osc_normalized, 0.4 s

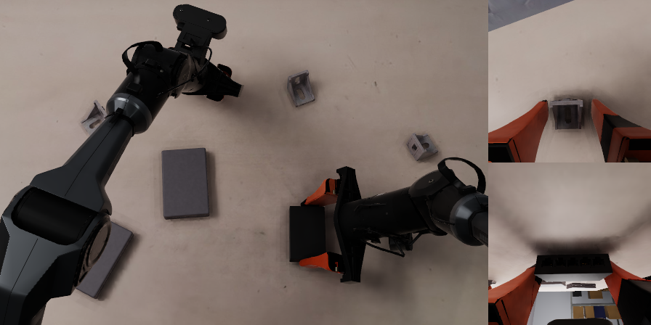R 291 -99 25, 3 64 -77, -100 3 -1, 82. L 563 67 24, 46 -19 -87, -39 -92 0, 59. Camera 60 5 899, 37 0 -93, -1 -100 0

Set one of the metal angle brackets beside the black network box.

[-0.009, 0.012, 0.013, 0.026, 0.007, 0.014, 0.18, -0.022, -0.003, -0.014, -0.009, 0.027, 0.001, -0.06]
